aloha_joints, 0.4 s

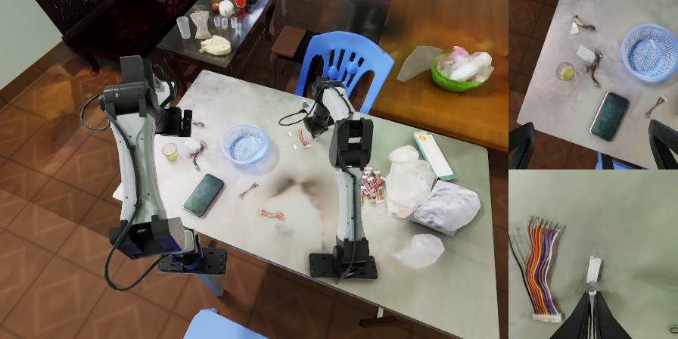R joints 6 146 131 -72 0 -21, 497 -178 20, 4 0 -100, 45 -89 1, 6. L joints 13 76 99 -85 5 12, 269 276 319, 48 2 -88, 1 -100 -2, 98. Camera -186 34 884, 51 2 -86, 4 -100 0
[0.229, 1.329, 1.732, -1.479, 0.089, 0.204, 1.00, 0.098, 2.556, 2.284, -1.265, -0.002, -0.362, 0.06]

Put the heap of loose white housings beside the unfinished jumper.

[0.229, 1.329, 1.732, -1.479, 0.089, 0.204, 1.00, 0.098, 2.556, 2.284, -1.265, -0.002, -0.362, 0.20]
